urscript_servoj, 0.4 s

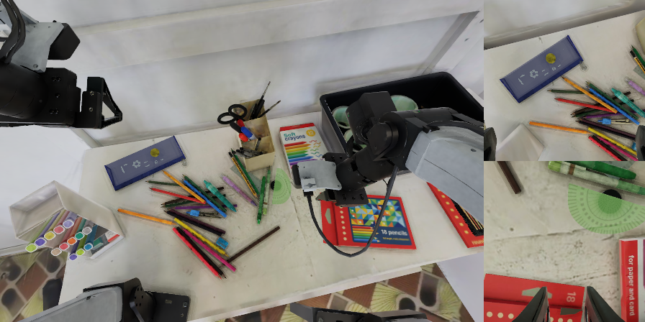R joints 10 86 61 -60 -18 -91, 260 -135 111, 5 31 -95, 98 18 11, 27. L joints 14 76 99 -85 6 10, 271 280 321, 48 1 -88, 3 -100 0, 98. Camera 58 -1 567, 51 9 -86, 10 -99 -4
servoj([0.1704, 1.4952, 1.0704, -1.0432, -0.3059, -1.5809]) # right
rq_move(185) # right
servoj([0.2366, 1.3340, 1.7333, -1.4777, 0.0995, 0.1813]) # left
rq_move(0) # left

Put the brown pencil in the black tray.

servoj([0.3725, 1.4579, 1.0103, -1.0362, -0.3361, -1.5461]) # right
rq_move(184) # right
